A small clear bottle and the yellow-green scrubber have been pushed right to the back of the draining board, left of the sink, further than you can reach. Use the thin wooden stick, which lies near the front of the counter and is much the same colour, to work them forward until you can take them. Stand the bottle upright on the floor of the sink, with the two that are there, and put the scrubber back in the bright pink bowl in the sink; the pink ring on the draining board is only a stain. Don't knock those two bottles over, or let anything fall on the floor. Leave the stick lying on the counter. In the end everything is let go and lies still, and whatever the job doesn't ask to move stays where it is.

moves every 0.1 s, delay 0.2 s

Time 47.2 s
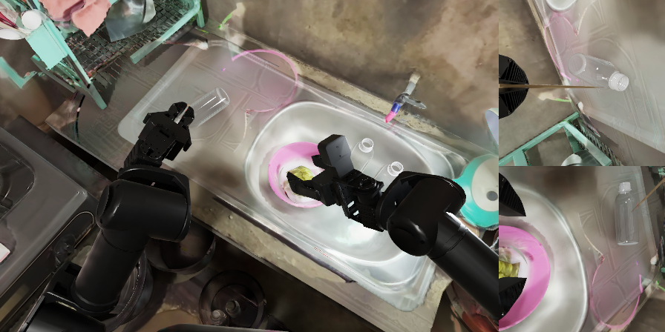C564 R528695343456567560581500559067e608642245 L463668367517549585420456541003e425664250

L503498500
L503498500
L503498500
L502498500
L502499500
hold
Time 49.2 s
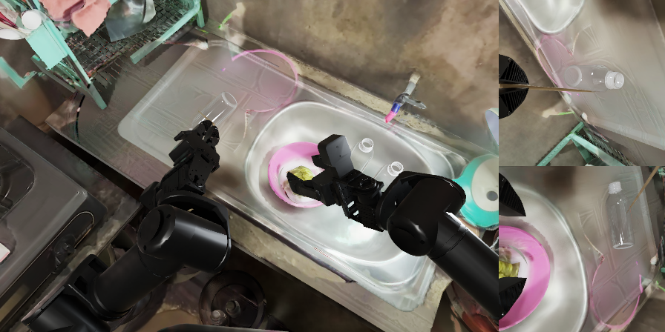C564 R528695343456567560581500559067e608642245 L479671355510552585435439545004e430663254

L526505492498502507497e527501503
L519507494498502504497
L514507495498502503497
L513505496498501504497
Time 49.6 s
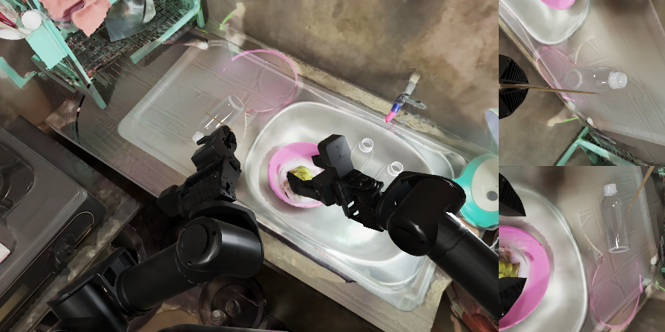C564 R528695343456567560581500559067e608642245 L487672353507553584440435547004e437662256

L515506495498501504497
L513507496498501503497
L508506497
L507505497498501501497
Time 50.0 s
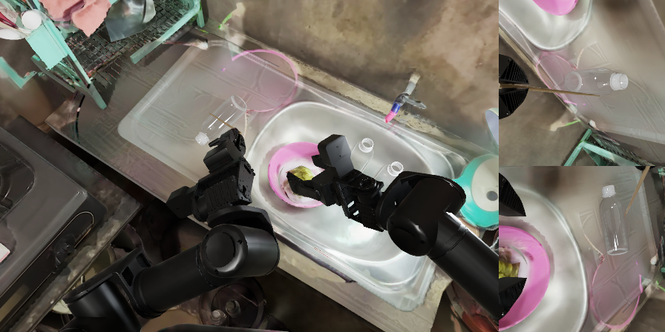C564 R528695343456567560581500559067e608642245 L492672352505554584444432547004e442662257

L508504497498501501497
L509505497497501502497
L509505497498501502497
L508505498e511502494
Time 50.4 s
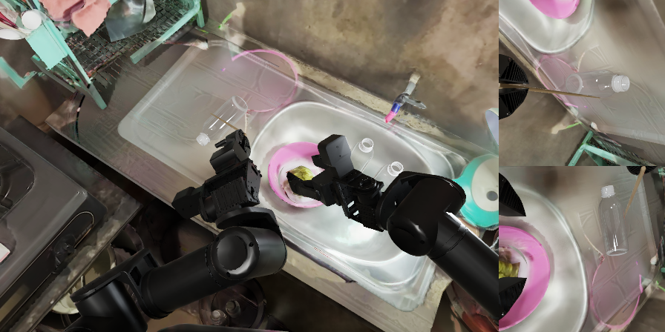C564 R528695343456567560581500559067e608642245 L494672352504555583446431548005e445662256

L505504498e508503494
L501505498
L500504499
L500504499
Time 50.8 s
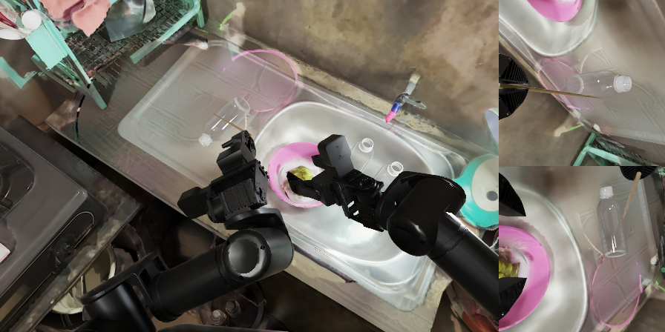C564 R528695343456567560581500559067e608642245 L496673351504555584447430548005e448663255

L499504499
L499504499
L500504499
L500503499
L500502499
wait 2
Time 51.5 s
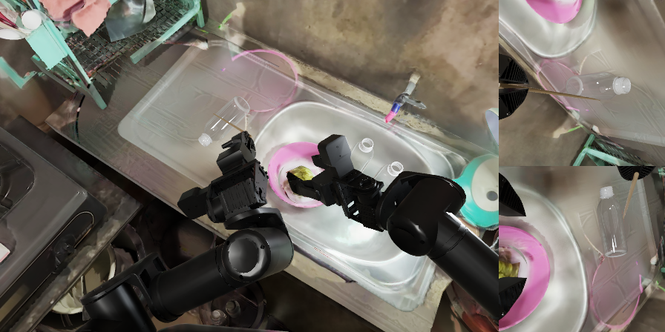C564 R528695343456567560581500559067e608642245 L496673351505556583447431549005e447662256

hold
L496496502498502502496
L492492504498505503496
L486482509500506505496e481493513
L485477510500508505496e480493511
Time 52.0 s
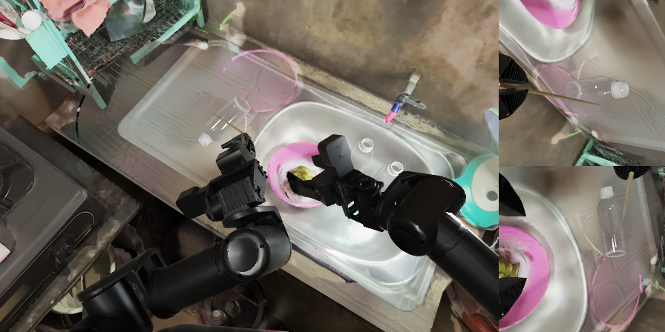C564 R528695343456567560581500559067e608642245 L494673351507560580451432555005e443661259

L482478509499509506496
L479481507499510507497
L479487502500512508497e466496499
L478494497499514509498e463499492
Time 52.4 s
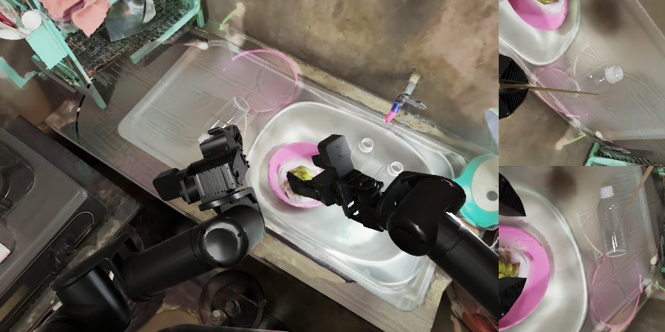C564 R528695343456567560581500559067e608642245 L488669353512564576463432564004e433658262

L480501493498512508498
L484501494499510506498
L490501495500508505498
L492502496500506504498
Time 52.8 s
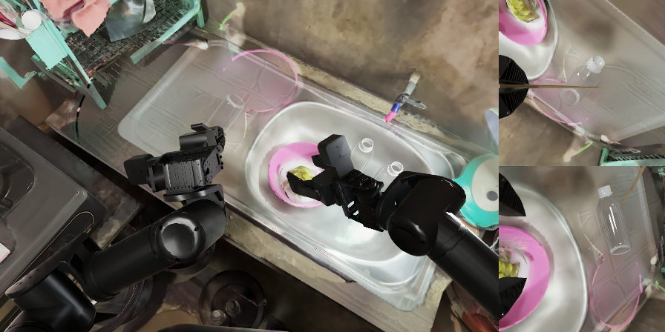C564 R528695343456567560581500559067e608642245 L481670350518569570483432571003e420657260

L495501496500505503498
L496501497500504503498e486494500
L497501497501504502498e487493501
L497499498502504502498
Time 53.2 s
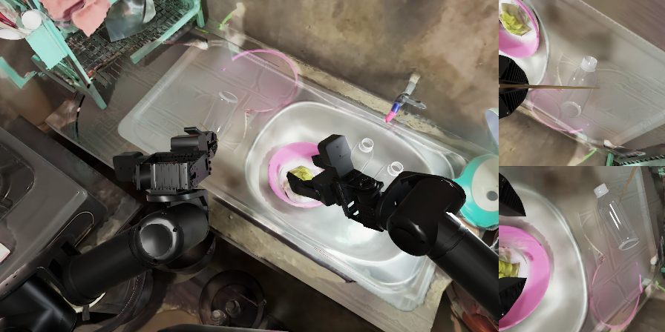C564 R528695343456567560581500559067e608642245 L477673348519572567491433574003e414656258

L497498498502504503498
L498498499501503502498
L499497501
L500495503
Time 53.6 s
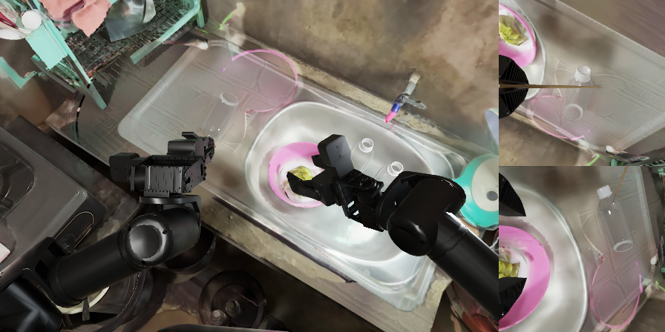C564 R528695343456567560581500559067e608642245 L476675346520573565497434575003e410654258

L500493503
L501493503
L501493503
L500494503
L501495503
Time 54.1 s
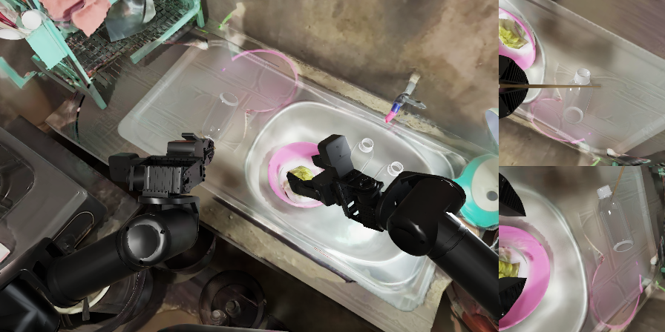C564 R528695343456567560581500559067e608642245 L476675346521573565497434575003e409654257

L500497502
L500498501
hold
hold
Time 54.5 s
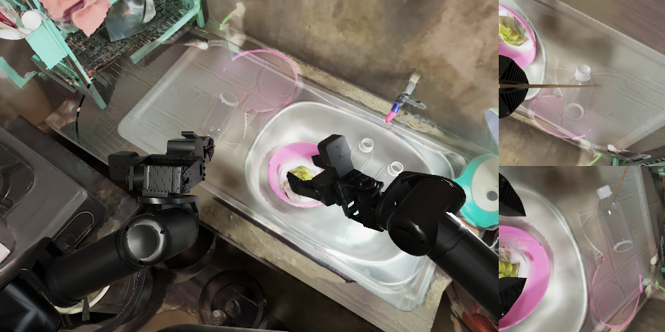C564 R528695343456567560581500559067e608642245 L476674347521572566497433574003e410654258

hold
L504502494500499503498
L508503487500499507498
L515506484498500507498
L516505487498500505498
L517504492499500504498
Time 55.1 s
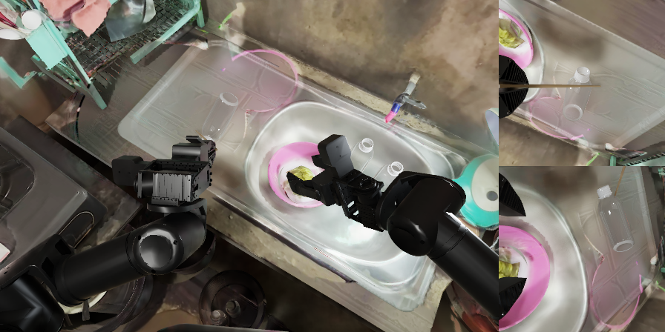C564 R528695343456567560581500559067e608642245 L478674343515574566501433574003e412653260

L517503496499500503498e515495514
L517503499499500503498e516494514
L517502500500500503498
L517503499499500503498
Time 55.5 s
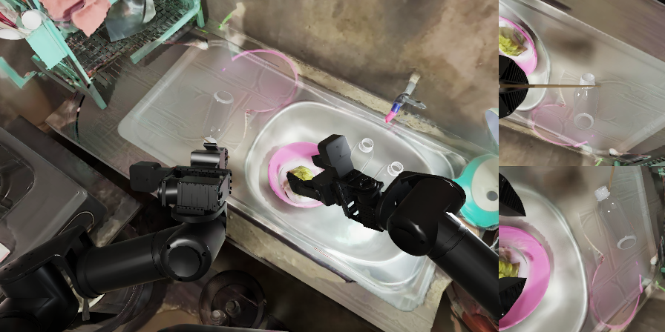C564 R528695343456567560581500559067e608642245 L485675341511575566503434575003e419652265

L516503499498500503498
L510502500e506478523
L508499501501500503498
L508500500500500503498
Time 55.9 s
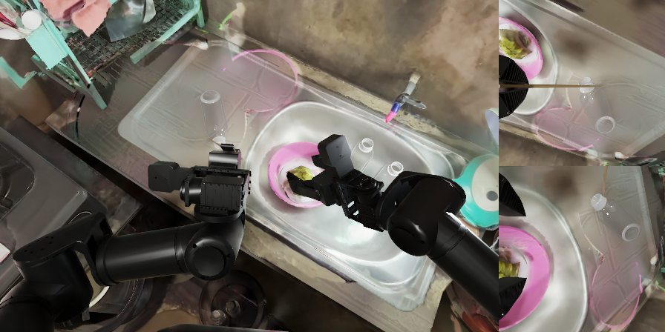C564 R528695343456567560581500559067e608642245 L491676340509576564505435576003e424648271

L509501500
L506500501500500502498
L506502499e509489510
L507501500500500502498
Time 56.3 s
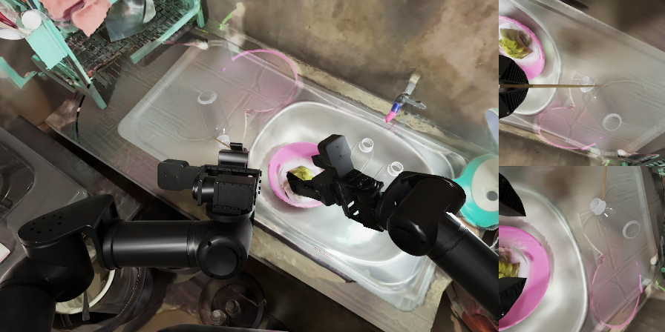C564 R528695343456567560581500559067e608642245 L494676341507576564507435576003e427641277

L507500501
L505501500499500502498
L502501500e504493505
hold
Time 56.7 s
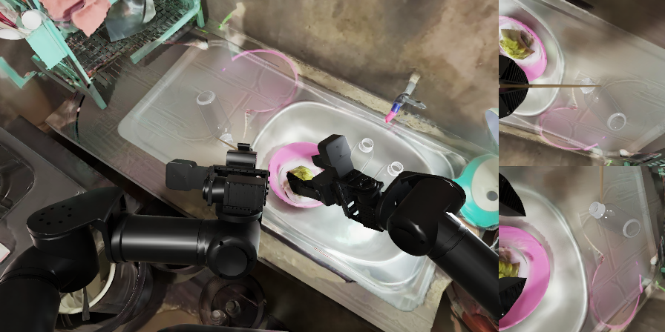C564 R528695343456567560581500559067e608642245 L497676340505577564508436576003e430639280

hold
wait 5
L493500493501502503498
L486499487502505506498
L476500486502508510498
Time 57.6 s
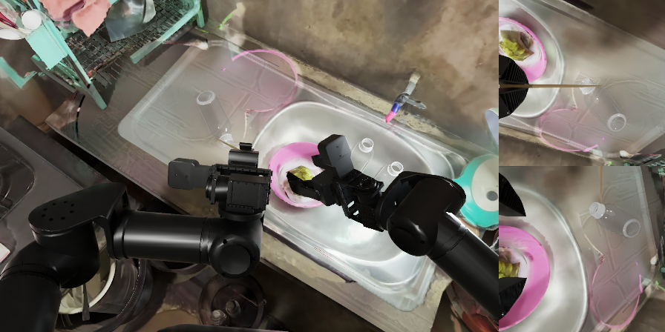C564 R528695343456567560581500559067e608642245 L496676340505577564510436576003e428636281

L472500487503510513498
L467501494503511514498
L465504500503511514498
L464507506503510514498
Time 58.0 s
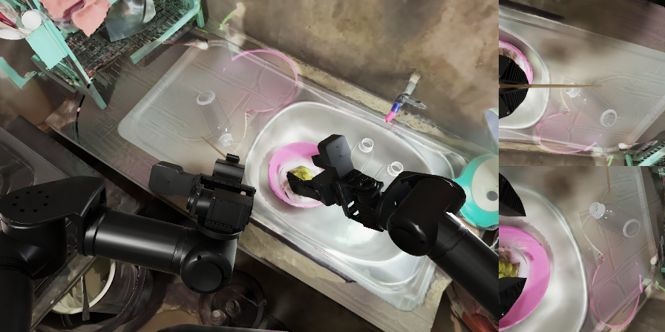C564 R528695343456567560581500559067e608642245 L485677335501575566531437571003e418629281

L466509507503510514498
L478506505502506509498
L479508507502506509498
L475510511503509512498
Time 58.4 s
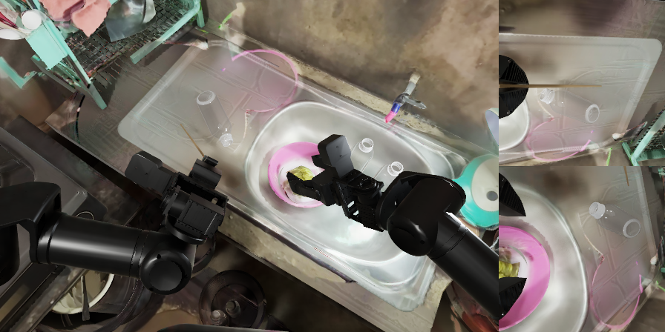C564 R528695343456567560581500559067e608642245 L472680338496571570553442562003e404626277

L477509508502505509498
R491499504500502500500 L480510510503505509498
R482499508500503500500 L477514515504507512498
R482497507 L476513512502505510498
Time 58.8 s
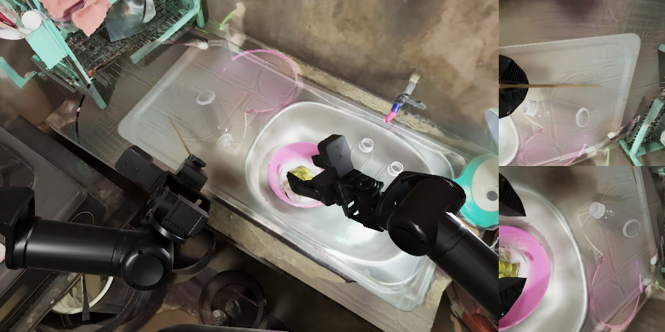C564 R527695344457567561582500558067e606643246 L465683342494568573565447555003e398624274

R481499508500503500500 L479513513503504509498
R476499510500505499500 L478516517504506511498
R474499507 L478517515503505511498
R475500510500503500500 L479515517503504510498
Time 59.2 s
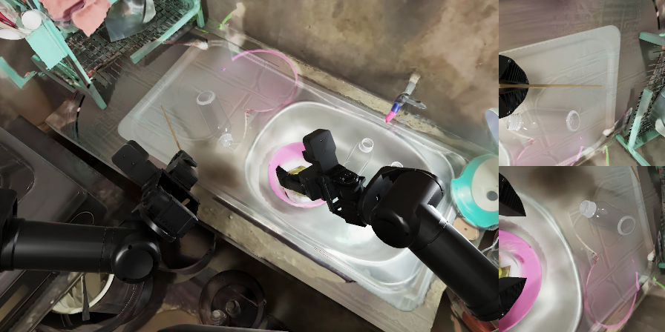C564 R518695348460567563584500554067e599647250 L456690348490563577577456547003e395623272

R472502514500505500500 L480518520504505511498
R468501512499503501500 L480519519503504511498
R471503513499503500500 L482521518503504511498
R471504515500504499500e462511512 L483522520504504511498e507513499
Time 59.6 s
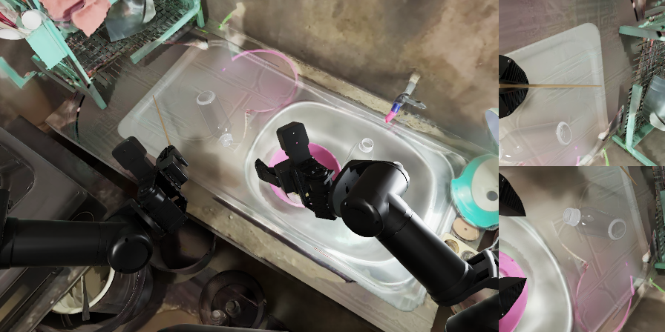C564 R506695353464567565587500549067e585653256 L447697356485557581586467539003e396624272

R470505512500503500500e464509509 L483522518503504510498e507514498
R475505511500503501500 L487521514502502506498
R481505512 L492517511502501504498
R481505509500502500500 L495515507501501504498
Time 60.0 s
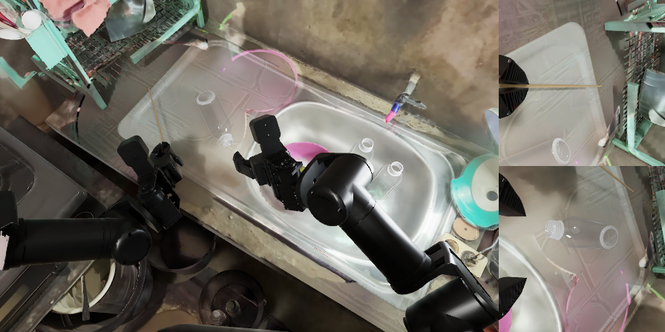C564 R497697358467567566589500545067e575655260 L441704363483552584591476534003e398627272

R486503507 L495512505501501503498
R489503505 L498509503
R491502506 L499508500
R492501504500501500500 L501506500
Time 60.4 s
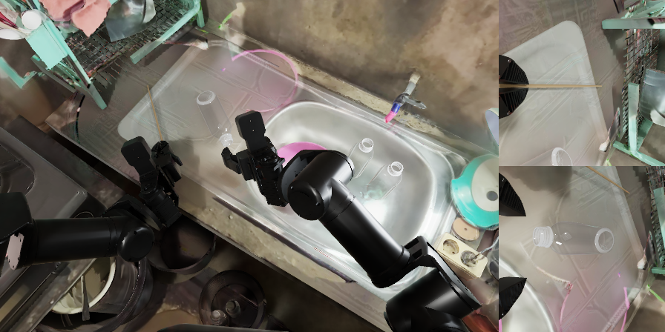C564 R491698361468567567590500543067e568655263 L439709365481550585592479533003e401630273

R493501503e497494508 L500505500
R493501503e499493509 L500504500
R495502504 L500504500
R495501503 L501504500
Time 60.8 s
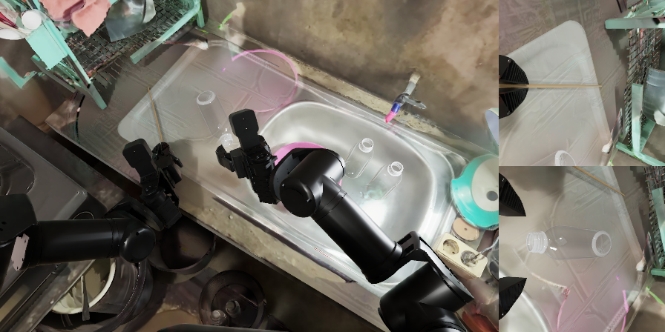C564 R488699362468567567591501542067e566654265 L439711365481550585592479533003e402632273

R495500503 L501503500
R497500502 L501502500
R498500500
hold
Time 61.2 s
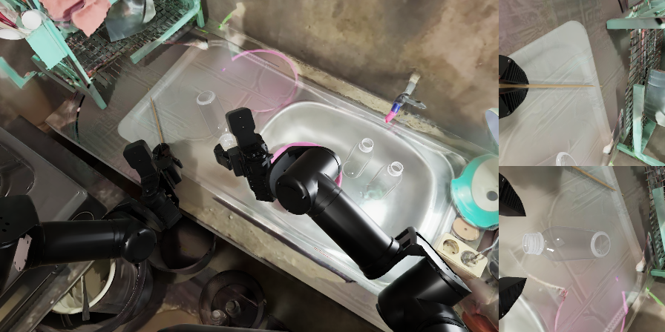C564 R487700363469567567591500542067e565653266 L439712366481550585592479532003e402632273

hold
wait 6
L500500500500501501528
L500500500500501501528
L499500500500500500522
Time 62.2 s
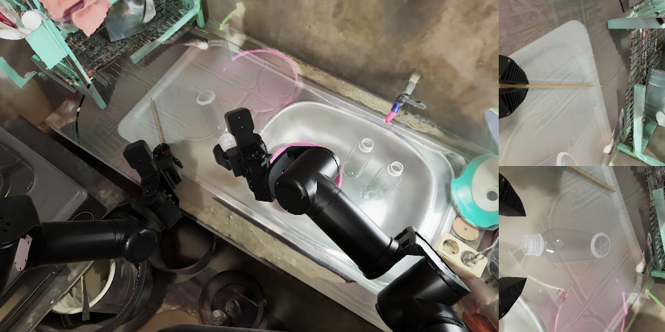C564 R486700363468567567591500542067e565653266 L440712365482550585592479532007e402632273

L499499501500500500509
hold
hold
hold
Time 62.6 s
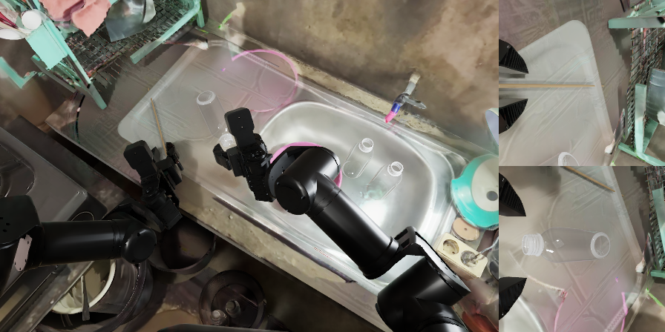C564 R486699363469567567591500542067e565653266 L439712366482550585592479532030e402632273

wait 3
L500492499
L500484498
L496475492
L494470486
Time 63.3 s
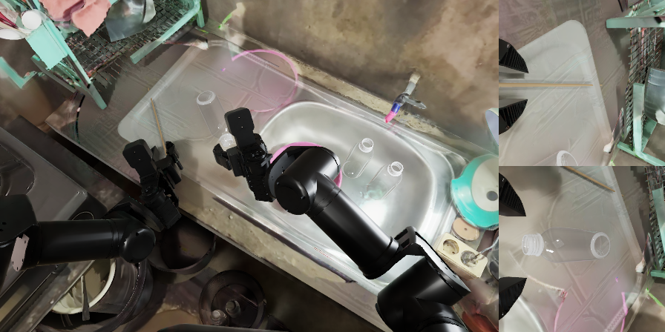C564 R486699363469567567591500542067e565653266 L439709365482550585593479532030e400630272

R499504503 L492470482
R497508505e499494507 L492471479
R497510504e499493508 L491476480e477489484
R499512506 L491478479e478491481
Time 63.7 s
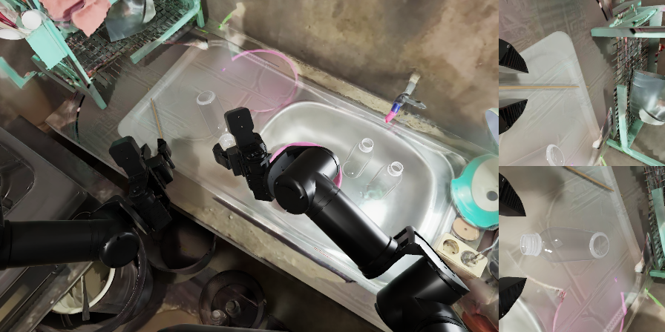C564 R485700364468567567591501542067e564653267 L436697358482550585593479532030e391623269

R498514507 L491476478
R496515507 L491475477
R496514507499500500493 L491476478
R497511506499500500493 L492480480
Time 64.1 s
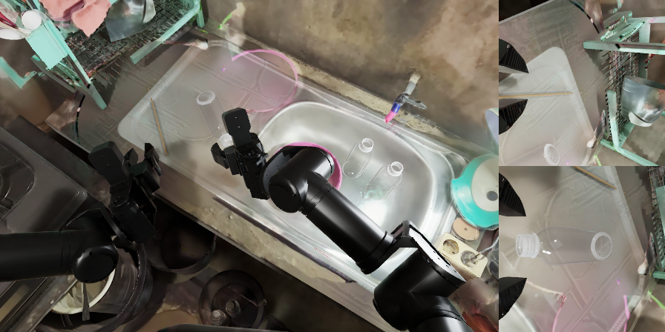C564 R484705367468567568591500542067e562651269 L432687350482550585593479532030e383618262

R498508505500500499494e497493507 L493483484
R499507504e499493507 L494487487
R502505502 L496493492
R501504501499500500492 L497495493
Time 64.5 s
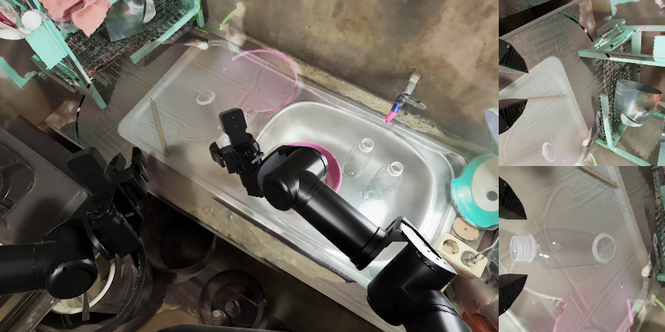C564 R482708369469567568591500542060e560650271 L429680343482550585593479532030e377614255

R500503502499500500492 L497494493
R500503502500500500494 L497494493
R499502501 L497495494
R500503500e502495505 L497496495
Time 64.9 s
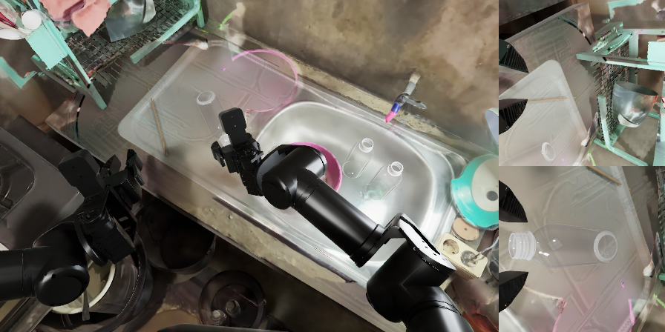C564 R482709370469567567591500542053e560649272 L428677341482550585593479532030e375612252

R500503500e502494505 L497496496
R503503502 L498496496
R501503502 L498496495
R500502501 L498498496
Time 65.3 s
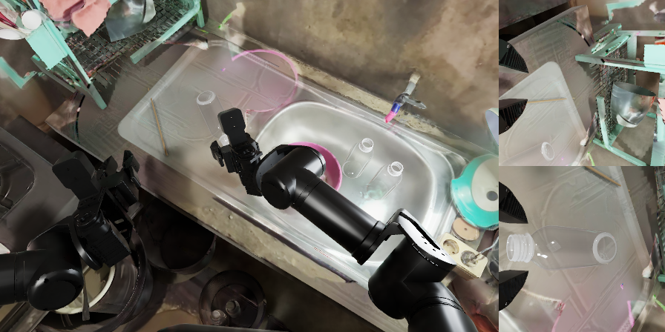C564 R482710370469567568591500542053e560647273 L428675339482550585593479532030e374611250

R500500500499500500460 L499500498
R501501500499500500460
R501501500500500500460
R500500500500500500474
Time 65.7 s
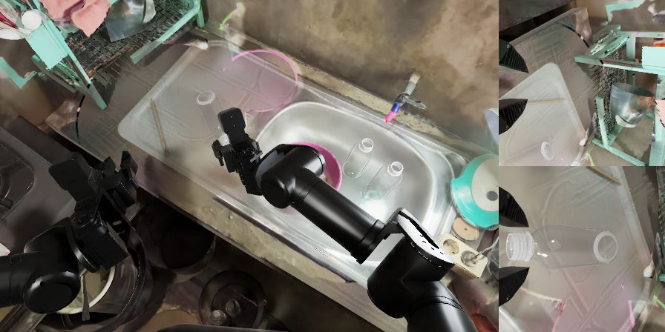C564 R482710370469567567591500542027e559647273 L427675338482550585593479532030e373611249

R500501500500500500474
R500501499500500500474
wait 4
R502494500
R503487499500499499490
R508482498500496496490
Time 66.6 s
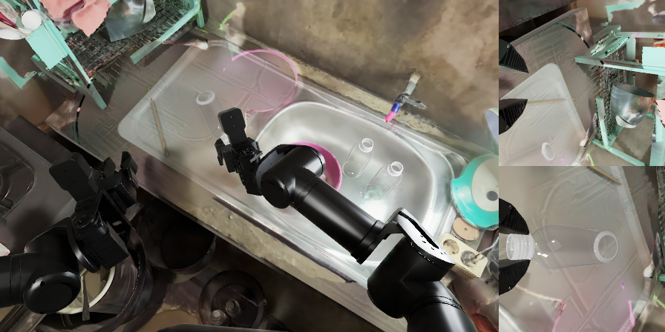C564 R482710370469567567590499543027e561647273 L427675338482550585593480532030e373611249

R511479497501494494490
R517481495501491490490
R519484491501488487490
R522484492502487487490
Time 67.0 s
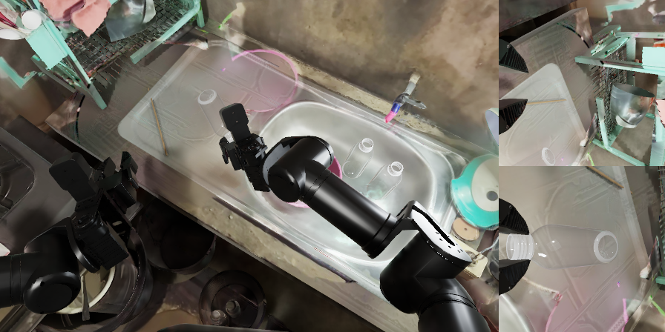C564 R487704367470571564586491550027e566643275 L427675338482550585593480532030e373611249

R522486491501487487490
R524487490501487486490
R523485491502486486490
R523485491502486485490
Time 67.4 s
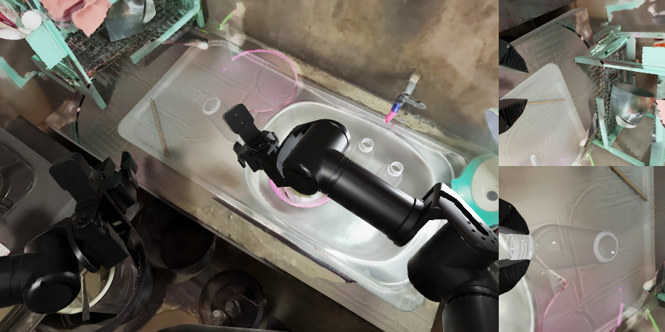C564 R498698362473576559570474567027e576634279 L427675338482550585593480532030e373611249

R523485490502487485490
R523485490501487486490
R524485490501487486490
R524484491502487486490
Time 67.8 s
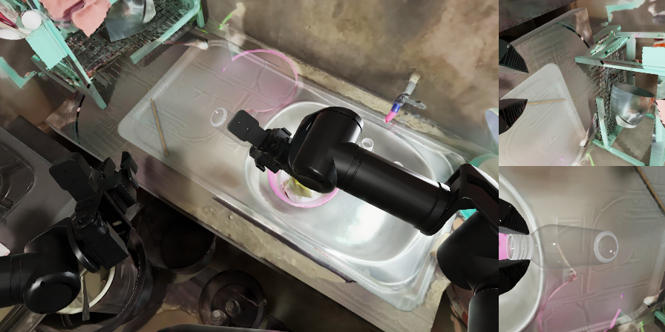C564 R507693358478581555549461578027e583624281 L427675338482550585593480532030e373611249

R524484490501486486490
R525484490501486485490
R525484491502487485490
R524486489501487485490
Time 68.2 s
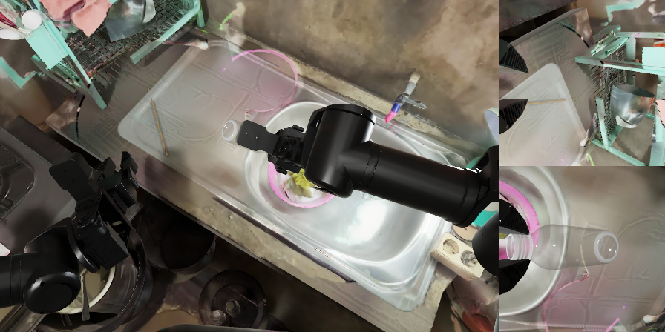C564 R516688354483584552527453584027e588613282 L427675338482550585593480532030e373611249

R525486489501487485490
R526490490502487486490
R525495490501487486490
R526502488500487485490
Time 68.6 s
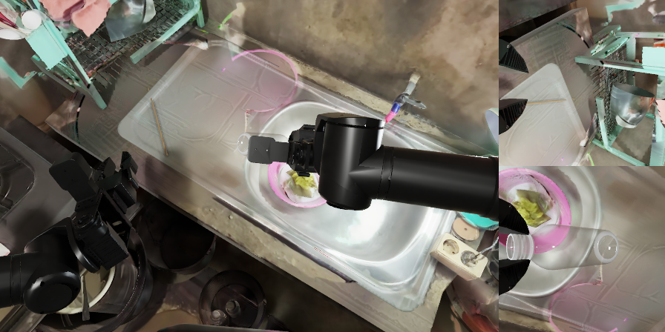C564 R526683350491585551501449586027e593601281 L427675338482550585593480532030e373611249

R525504489501487485490
R527508489501487486490
R526508489501487486490
R528507488500488485490
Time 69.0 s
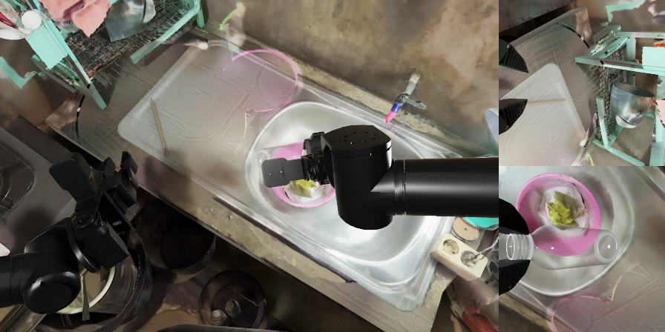C564 R535685345498586551473450583027e595591280 L427675338482550585593480532030e373611249

R526505488500487485490
R526501489501487485490e502482495
R526499489501488485490e502481494
R525498488500488486490
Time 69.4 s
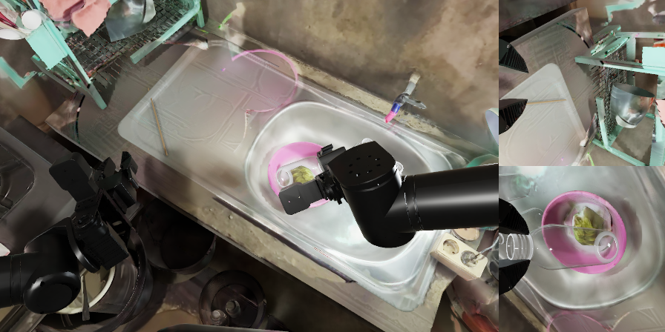C564 R547687340508584553446459573027e595581278 L427675338482550585593480532030e373611249

R526496489500487486490
R527495489501487486490
R527495489501488485490
R527496488500488485490
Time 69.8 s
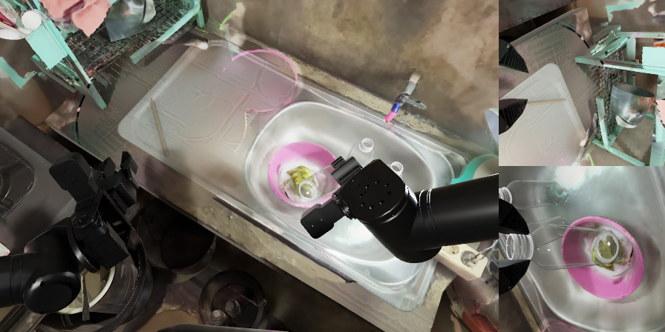C564 R556685336514582556426471561027e593572276 L427675338482550585593480532030e373611249

R527497489500487485490
R527497489501488486490
R527497489501488486490
R524502490501489487490
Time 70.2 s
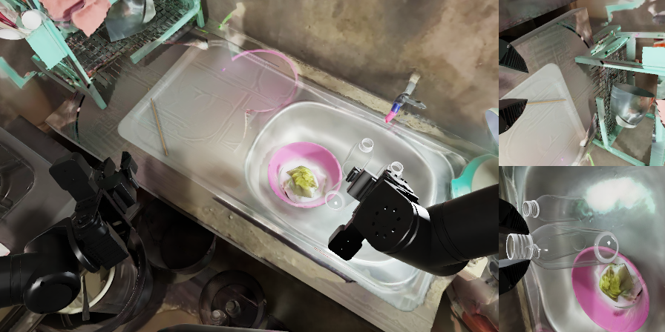C564 R565684332519578559413485547027e588565276 L427675338482550585593480532030e373611249

R521507492500491489490
R515519493500494492490e493515512
R511526496500497495490e497527515
R507531496
